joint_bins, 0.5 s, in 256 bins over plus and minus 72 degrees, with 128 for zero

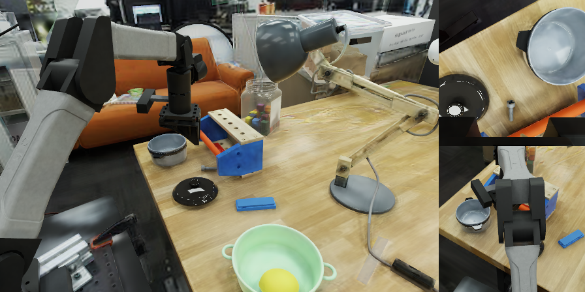R joints 31 138 126 -75 -8 -114, 437 247 119, -2 16 -99, 56 82 12, 26. Camera 158 -340 449, 45 75 -48, 84 -54 -5

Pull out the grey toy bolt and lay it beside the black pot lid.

128 128 128 128 128 128 92
